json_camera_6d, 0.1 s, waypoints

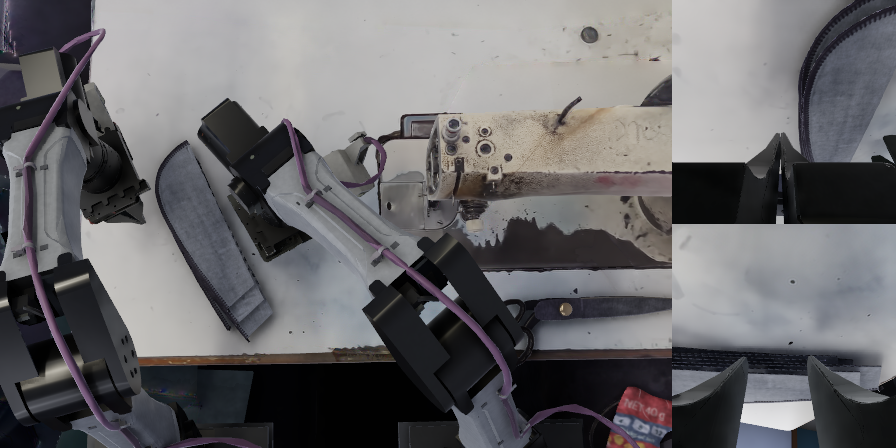R -93 12 1043, -1 20 98, 50 85 -17, 44. L -245 -14 1024, 10 18 98, 90 -44 -1, 0. Camera 1059, 0 -23 -97
{"right": {"position": [-0.093, 0.012, 1.043], "rotation": [0.868, -0.483, 0.110, 0.496, 0.851, -0.171], "gripper": 0.044}, "left": {"position": [-0.245, -0.014, 1.024], "rotation": [-0.426, -0.881, 0.207, 0.899, -0.438, -0.013], "gripper": 0.000}}

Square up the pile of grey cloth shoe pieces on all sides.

{"right": {"position": [-0.075, 0.078, 1.017], "rotation": [0.816, -0.553, 0.169, 0.572, 0.814, -0.103], "gripper": 0.018}, "left": {"position": [-0.242, -0.064, 1.028], "rotation": [-0.260, -0.943, 0.206, 0.965, -0.261, 0.025], "gripper": 0.019}}
